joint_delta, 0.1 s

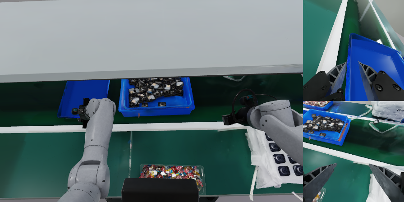R joints -58 -10 47 -113 94 46 -20, 457 -294 197, 55 16 -82, 27 -96 0, 82. L joints 55 -86 -92 -49 -57 -18 64, 564 399 36, 30 66 -69, 90 4 43, 29. Camera -17 1 939, 59 4 -80, 2 -100 -3

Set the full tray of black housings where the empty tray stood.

L499499501503500500502500
